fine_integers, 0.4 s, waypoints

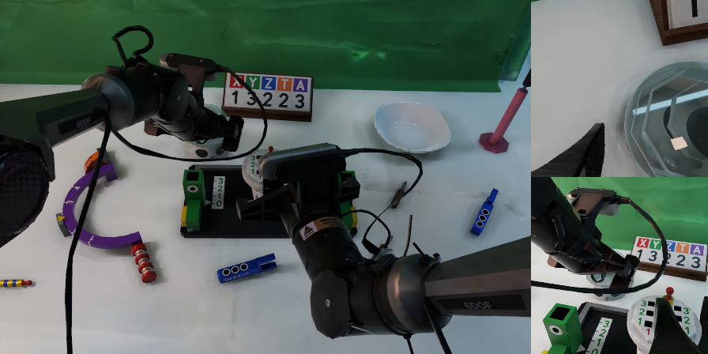R 411 3 122, 94 28 -18, 28 -96 0, 27. L 557 125 36, 56 -14 -82, -25 -97 0, 97. Camera 17 30 537, 67 -1 -75, 1 -100 3
41120,317,12174,-22552,-3211,-18860,2654,55740,12481,3629,29022,-3653,9161,9708

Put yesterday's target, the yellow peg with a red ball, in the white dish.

43767,1534,12157,-22481,-3237,-18942,2624,52829,15156,8936,29534,-5929,9296,9264
